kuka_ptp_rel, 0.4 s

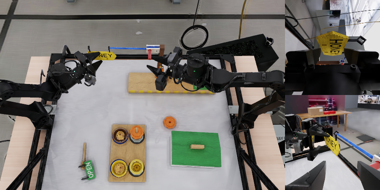R joints -15 79 53 15 14 2, 157 -35 291, 47 86 -17, 88 -48 0, 39. L joints 39 69 15 54 -6 91, 238 193 205, 70 -71 -1, 0 -1 100, 58. Camera -314 8 1000, 43 -1 -90, 0 -100 1

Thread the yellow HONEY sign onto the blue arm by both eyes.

R: GRIP(39.5)
L: PTP_REL {A1 -1.21, A2 1.85, A3 0.92, A4 0.93, A5 -1.16, A6 -0.02}
L: GRIP(46.7)
